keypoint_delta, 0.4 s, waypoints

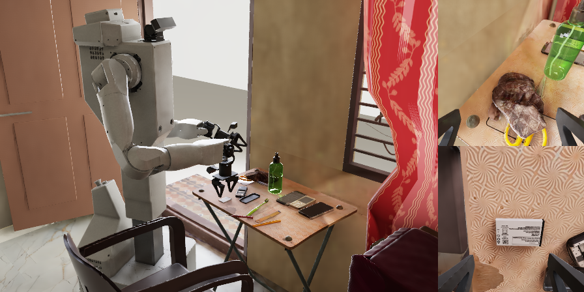R 28 840 1681, 0 100 -1, 71 1 71, 69. L 123 732 1982, 87 37 -31, -34 0 -94, 89. Camera 889, 0 34 94, 100 0 0

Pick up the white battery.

R500500510498500499504498506 L500500500502500504498500496
